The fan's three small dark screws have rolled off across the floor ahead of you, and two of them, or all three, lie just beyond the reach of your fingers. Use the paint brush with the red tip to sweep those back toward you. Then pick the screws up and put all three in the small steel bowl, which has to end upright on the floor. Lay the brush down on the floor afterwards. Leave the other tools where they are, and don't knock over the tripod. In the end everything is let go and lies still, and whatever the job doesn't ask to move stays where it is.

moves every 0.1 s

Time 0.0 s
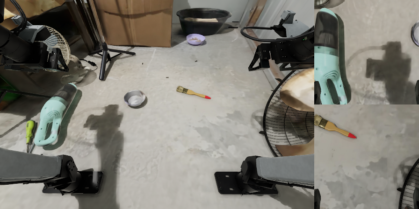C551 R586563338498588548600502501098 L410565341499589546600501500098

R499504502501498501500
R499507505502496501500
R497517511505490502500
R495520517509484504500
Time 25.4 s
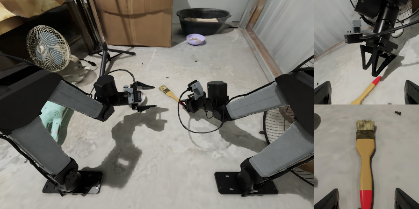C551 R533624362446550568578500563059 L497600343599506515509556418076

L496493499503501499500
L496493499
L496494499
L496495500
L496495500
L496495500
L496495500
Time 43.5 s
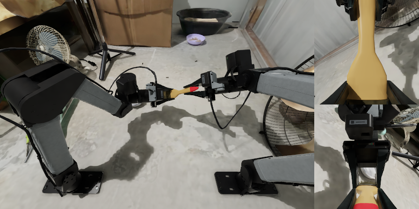C551 R525586337405529510491442581023 L516599346599505515509559420038

L500499501500500499525
L500499501500500499523
L501502500
L501503500
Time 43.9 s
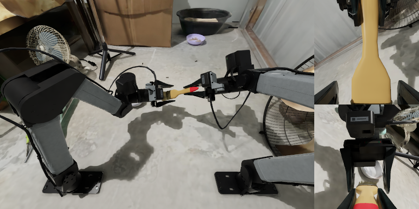C551 R525586337405529510491442581023 L516598346599504515510560420061

L501504500
L500504501
L493504500
L485504499
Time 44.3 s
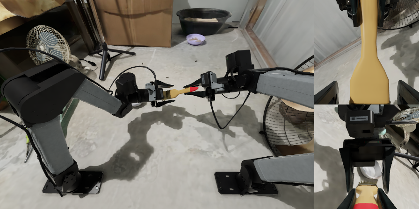C551 R525586337405529511491442581023 L516598346599504515509560420061

R503498500 L472503500496498502500
R506495500 L460499504495496502500
R505495500 L469498504495497502500
R504490508497502498490 L474500510490493503500
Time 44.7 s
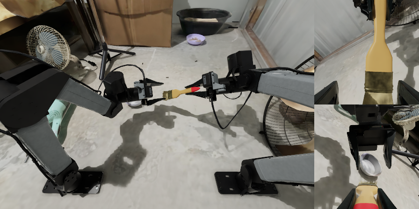C551 R526587337405529512492441581023 L506596348598504520514559421061

R503483517496504496490 L477505515485490505500
R500485531495508494490 L475508519481487506500
R497493540494511492490 L474508523481484506500
R495502542491513491490 L477511522480485506500
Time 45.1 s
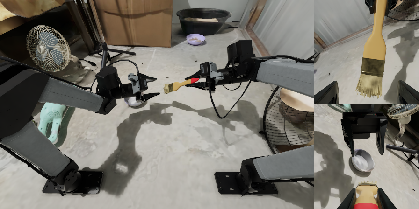C551 R526583346407534516494444583023 L499592352595508530522551417061

R492504546491515492490 L478513520480485506500
R489501548493516493490 L477512520481485505500
R488498551495517494490 L476509520483484505500
R492496541497514495490 L482507516487488504500
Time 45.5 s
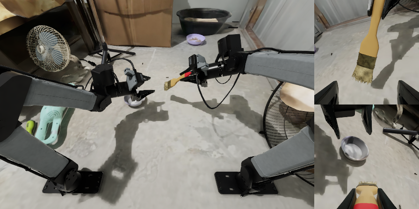C551 R523586359412542523500452588022 L492594356590517540532539414061

R492495542498516497490 L481506514487488504500
R490494544498517498490 L479505515487487504500
R486494550498519499490 L475503516486485504500
R489492542499516499490 L480502513489488503500
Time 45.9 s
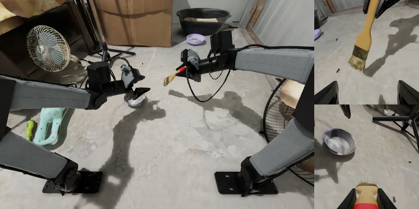C551 R520588370417546532510456589022 L486594359584523549541532414061

R489491543500517501490 L479503512488488503500
R488489546500519502490 L477505511487487503500
R484489552500520503490 L472504511486485503500
R482490555500522505490 L468502510486483503500
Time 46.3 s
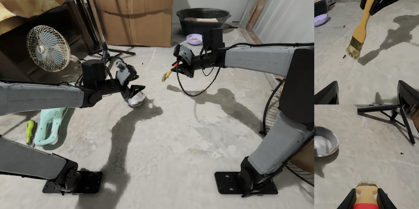C551 R516590381422547542523459588022 L479594361578530556550524417061

R482489555501524507490 L467502508485482504500
R484487551502523508490 L469504507485483504500
R483485551503524510490 L466506504484482504500
R482483552504525513490 L462508501483481504500
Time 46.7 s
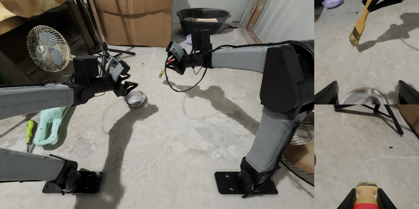C551 R510592393429545554540463584022 L470593362567538564563516424061

R485481545504522512490 L466508500485483503500
R483482545504522515490 L463507497484482504500
R481482546505524517490 L460507494483480504500
R479482547506525521490 L453507489482477504500
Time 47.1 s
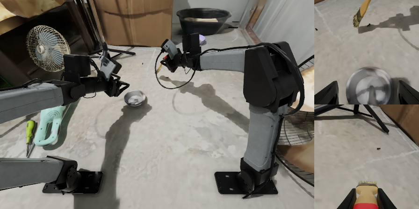C551 R504595404436539566558470575022 L459594361554548569575509435061

R478485544506525522490 L451507484482476504500
R485481534506520519490 L464508487484482504500
R489477531507519519490 L468509486485484504500
R491473528508518520490 L471510486486486503500
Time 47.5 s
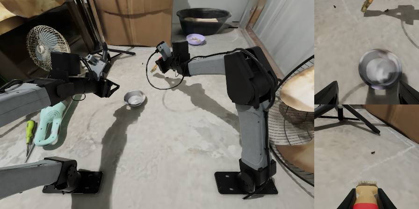C551 R498599412442533575573479565022 L449594356540557571586504449061

R490473527509517520490 L471509485487486503500
R491476520508513516490 L478505488490489503500
R491480517507512516490 L483504491492491503500
R492479516507512516490 L486503494493493502500
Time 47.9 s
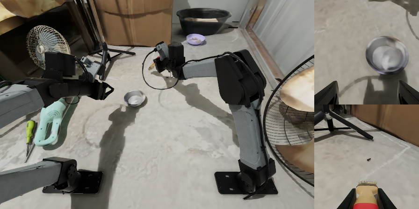C551 R496600416447526581581487557022 L443596353532563570590502457061

R492478517508512516490 L487502495494494502500
R492480515507511515490 L488500496495495502500
R494479512507510513490 L491499497497496502500
R496479511507509512490 L493498498497497501500
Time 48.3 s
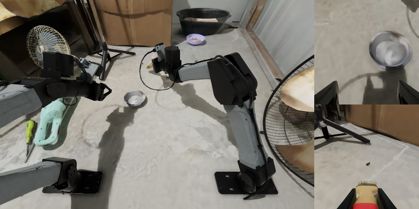C551 R493601418450521584585494552022 L441596351529566570592501460062

R496480511507508511490 L495499499498497501500
R496482511507508511490 L495499500498498501500
R496483509507507509490 L496499500
R496482507507506508490 L496499500
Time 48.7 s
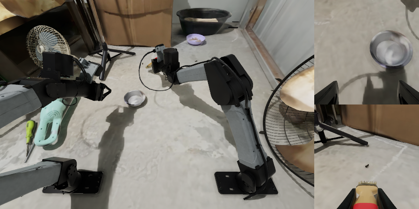C551 R493602420452518586587497549022 L441596351529566570592501461062

R497479506507505507490 L496499500
R498477506507505507490 L496499500
R498477506507505506490 L496499500
R498478505506504506490 L496499500
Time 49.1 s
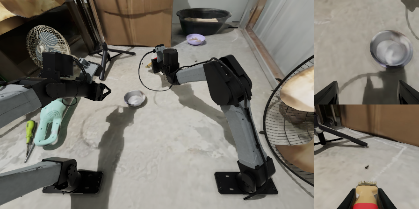C551 R493602420453517587588498548022 L441596351529566569592501461062

R498479505506504505490 L497498500
R497479505506504505490 L498498501
R497479505506504505490
R498479505506504505490
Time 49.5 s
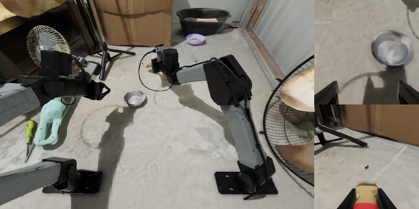C551 R493602420453517587588498548022 L440595351528566569593501462062

R498479505506504505490 L499502500
R497479505506504505490
R497479505506504505490
R497479505506504505490
R498479505506504505490
R498479505506504505490
R498482504505503505490
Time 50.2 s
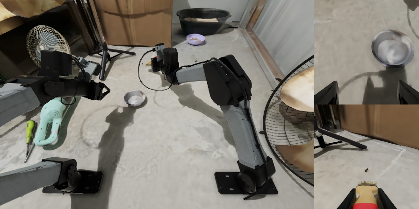C551 R493600420454515587588498547022 L440595351528567569593501462062

R498486503504503504490
R499487503504503504490
R499487503504503503490
R499487503504503503490
